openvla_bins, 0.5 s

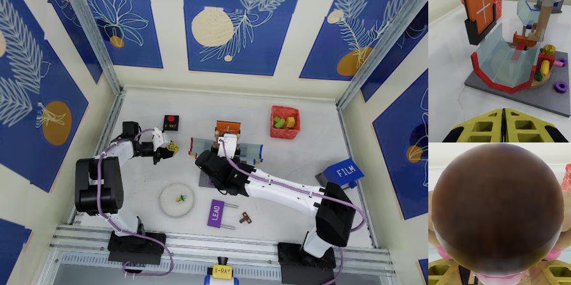R 42 21 859, 8 -52 85, 99 10 -3, 45. L -148 26 934, 90 0 43, 24 83 -50, 0. Camera 946, 2 -52 -85

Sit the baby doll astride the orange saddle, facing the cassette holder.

128 128 128 129 128 129 81 128 128 128 128 128 128 0
